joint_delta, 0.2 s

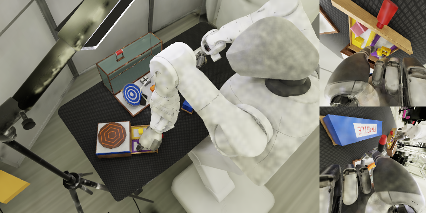R joints 110 -36 -48 91 -22 9 -16, 431 -75 96, -44 57 -69, -78 14 61, 20, tips -38 -83 196, -37 -111 197, -18 -77 99, 1 -78 93, 19 -85 82. L joints 122 -5 -94 114 96 -45 2, 306 367 34, 23 1 -97, -56 82 -12, 21, tips -45 83 195, -44 112 196, -21 74 101, -1 77 95, 18 83 84. Camera -48 557 1043, 40 -33 -86, -64 -76 0

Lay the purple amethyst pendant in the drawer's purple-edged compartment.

R500500500500500500500480t500501500i500500500 L500499499501500500501514t497495502i498505502
